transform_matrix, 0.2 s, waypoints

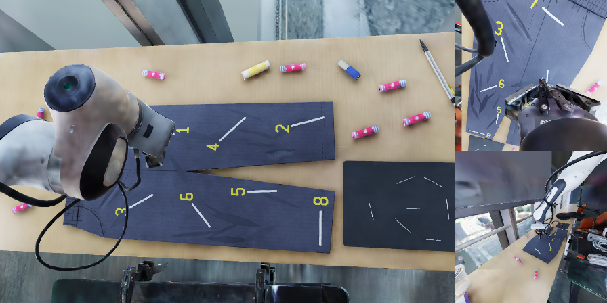R 611 99 34, -2 -1 -100, 93 36 -2, 1. Camera 454 -191 850, 17 18 -97, 5 -98 -17
matrix: -0.365 0.931 -0.016 0.611 0.931 0.364 -0.015 0.099 -0.008 -0.020 -1.000 0.034; gripper: 0.001

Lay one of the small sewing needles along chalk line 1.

matrix: -0.358 0.934 -0.005 0.619 0.934 0.358 -0.002 0.102 0.000 -0.005 -1.000 0.029; gripper: 0.000
